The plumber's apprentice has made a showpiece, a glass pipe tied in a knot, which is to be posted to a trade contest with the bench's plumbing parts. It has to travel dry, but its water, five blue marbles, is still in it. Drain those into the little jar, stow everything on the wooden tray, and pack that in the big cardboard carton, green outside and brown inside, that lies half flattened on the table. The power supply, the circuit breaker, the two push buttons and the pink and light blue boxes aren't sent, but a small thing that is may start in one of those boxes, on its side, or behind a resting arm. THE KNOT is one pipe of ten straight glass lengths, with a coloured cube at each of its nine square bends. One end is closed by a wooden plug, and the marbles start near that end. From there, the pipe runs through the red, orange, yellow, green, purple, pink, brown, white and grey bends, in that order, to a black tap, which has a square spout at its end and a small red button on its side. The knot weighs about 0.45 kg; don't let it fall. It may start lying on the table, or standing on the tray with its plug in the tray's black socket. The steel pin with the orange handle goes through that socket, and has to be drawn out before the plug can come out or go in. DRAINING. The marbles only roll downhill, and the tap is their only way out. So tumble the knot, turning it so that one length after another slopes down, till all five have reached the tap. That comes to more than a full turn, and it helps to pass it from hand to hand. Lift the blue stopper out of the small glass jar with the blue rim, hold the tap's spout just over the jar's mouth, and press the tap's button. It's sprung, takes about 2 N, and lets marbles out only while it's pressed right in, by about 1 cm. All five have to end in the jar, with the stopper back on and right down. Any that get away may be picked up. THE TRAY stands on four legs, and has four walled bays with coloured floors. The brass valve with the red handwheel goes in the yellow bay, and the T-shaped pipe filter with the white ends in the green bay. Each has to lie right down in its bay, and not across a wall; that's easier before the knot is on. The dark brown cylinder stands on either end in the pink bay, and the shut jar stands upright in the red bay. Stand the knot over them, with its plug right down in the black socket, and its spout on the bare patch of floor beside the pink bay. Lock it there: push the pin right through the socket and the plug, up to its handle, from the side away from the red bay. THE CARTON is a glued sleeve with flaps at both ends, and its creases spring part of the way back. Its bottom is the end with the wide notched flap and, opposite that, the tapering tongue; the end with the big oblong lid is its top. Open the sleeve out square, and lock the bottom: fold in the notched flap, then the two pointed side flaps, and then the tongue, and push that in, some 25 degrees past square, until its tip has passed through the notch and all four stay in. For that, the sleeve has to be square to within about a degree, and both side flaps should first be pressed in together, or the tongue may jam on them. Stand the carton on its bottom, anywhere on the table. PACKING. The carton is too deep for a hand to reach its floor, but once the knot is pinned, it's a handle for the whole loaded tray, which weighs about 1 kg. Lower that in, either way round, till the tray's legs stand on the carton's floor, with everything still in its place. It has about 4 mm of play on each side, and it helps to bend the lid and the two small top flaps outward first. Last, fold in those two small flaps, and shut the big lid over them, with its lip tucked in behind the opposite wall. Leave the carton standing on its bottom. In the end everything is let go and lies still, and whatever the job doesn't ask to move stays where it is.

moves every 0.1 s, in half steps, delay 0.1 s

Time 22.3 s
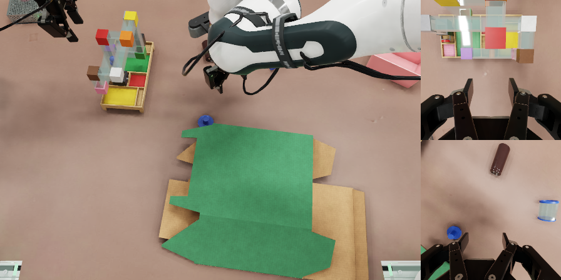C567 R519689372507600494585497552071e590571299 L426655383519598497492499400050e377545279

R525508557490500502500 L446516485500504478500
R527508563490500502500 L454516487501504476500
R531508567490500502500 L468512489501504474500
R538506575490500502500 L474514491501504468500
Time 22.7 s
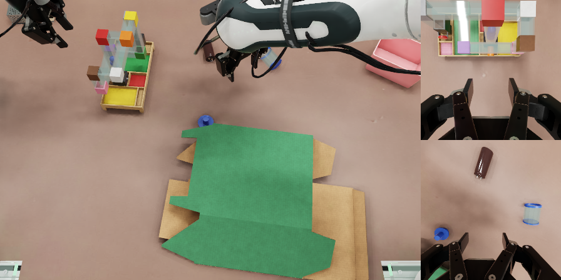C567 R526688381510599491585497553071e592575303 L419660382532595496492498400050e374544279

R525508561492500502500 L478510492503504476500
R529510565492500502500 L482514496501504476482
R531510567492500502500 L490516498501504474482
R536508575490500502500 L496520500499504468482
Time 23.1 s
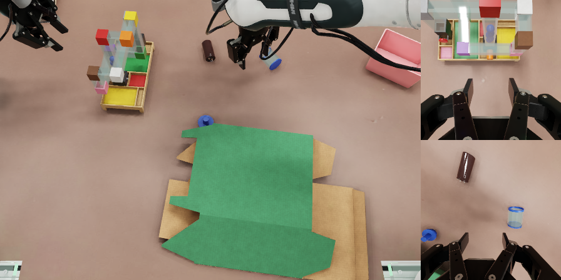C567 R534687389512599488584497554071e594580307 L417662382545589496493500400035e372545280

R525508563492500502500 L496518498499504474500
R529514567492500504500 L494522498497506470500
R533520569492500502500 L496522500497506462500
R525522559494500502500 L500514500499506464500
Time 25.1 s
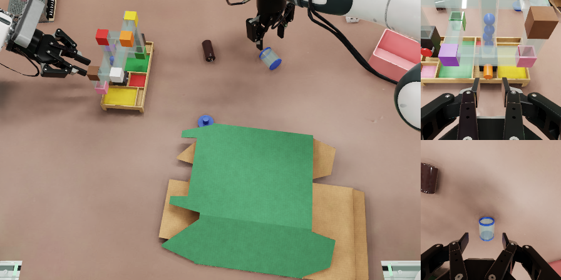C567 R545691406513597482584500555071e594601316 L423687381578562492492498400032e364560302

L520510510504504498500
L518504512504504496500
L514500512506502496500
L510498512506502496500
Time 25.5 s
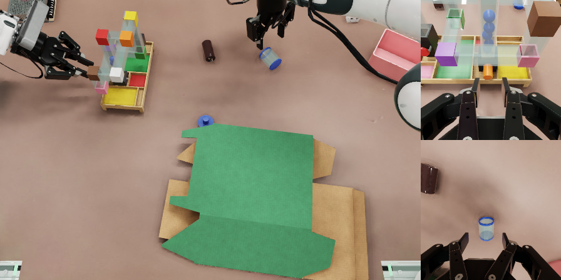C567 R545691406513597482584500555071e594601316 L424689381578563492492497400032e365561303

L510496512506502496500
L510494510506502496500
L510494510506502496500
L508494508
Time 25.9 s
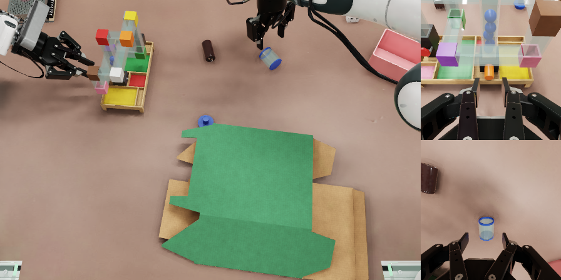C567 R545691406513597482584500555071e594601316 L425689381578562493492499400032e365561303

L506498506
L502498504
hold
hold
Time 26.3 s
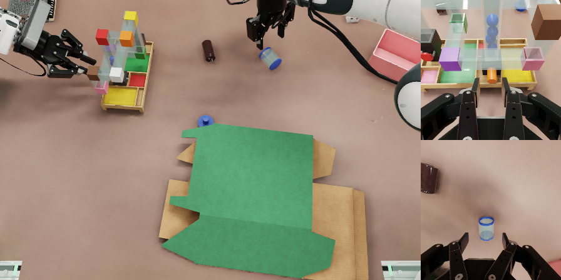C567 R545691406513597482584500555071e594601316 L426689382578562493491500400032e365562303

hold
hold
hold
hold
hold
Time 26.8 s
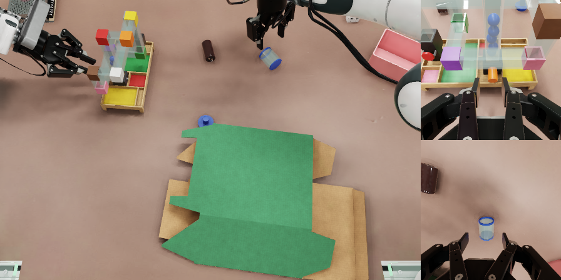C567 R545691406513597481584500555071e594601316 L426688382579561493491500400032e364562303

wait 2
R502512496
R502522494
R504536492
R504546492
R504550494
R504546496
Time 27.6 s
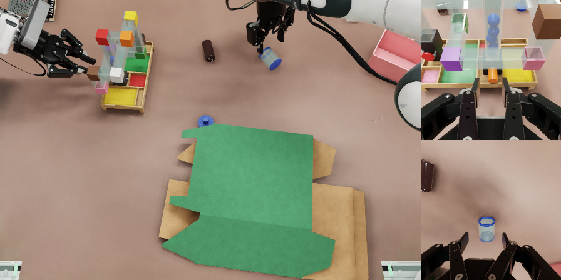C567 R546696404513597480583500555071e594601316 L426688382579561493491500400032e364562303

R504538498
R502526500
R502522502
R500520502
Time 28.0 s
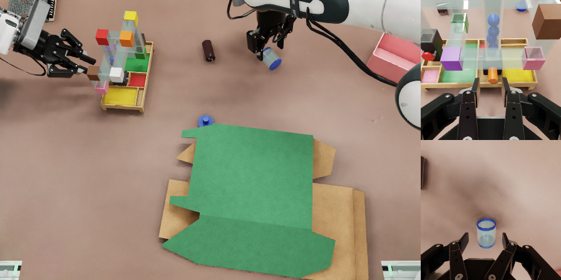C567 R546700403513597480583500555071e594601316 L426688382579561493491500400032e364562303

R502522502
R502518502
R502518502
R502518502
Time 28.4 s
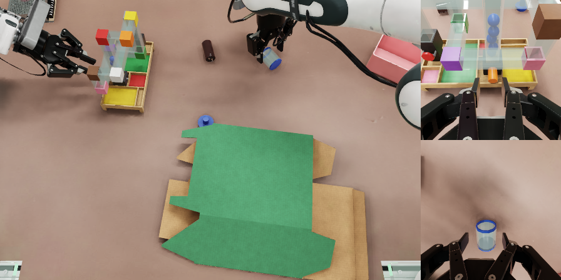C567 R547702402513597480583500555071e594601316 L426688382579561493491500400032e364562303

R500514504
R500512504
R500508506
R498506506
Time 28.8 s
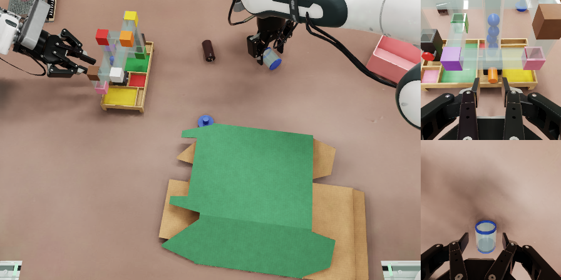C567 R547704402513597480583500555071e594601317 L426688382579561493491500400032e364562303

R498506506502500500460
R498506506502500500460
R498506506502500500460
R498506506502500500460
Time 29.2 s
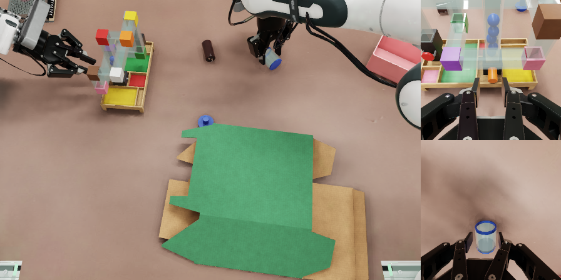C567 R547704402513597480583500555042e594601317 L426688382579561493491500400032e364562303

R500506504502500500460
R500506504502500500460
R500506504502500500460
R500506504
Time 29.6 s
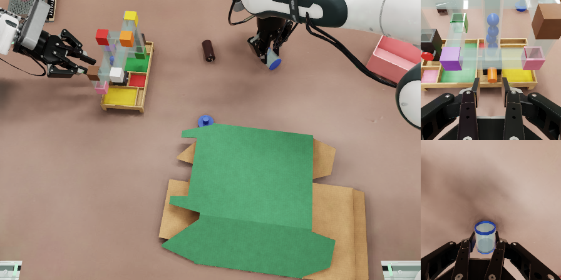C567 R546704403513597481583500555042e594601317 L426688382579561493491500400032e364562303

R500506502
R500506502
R500506502
R500506500
R500506500
R502506500
R502506500
R502506500
R502506500
R502506500
R502506500
R502506500
R502506500
R502506500
R502506500
R502506500
R500492500
R500478498500498502490
R496466494498494506490
R494452488494490512490
R489448476490482520490
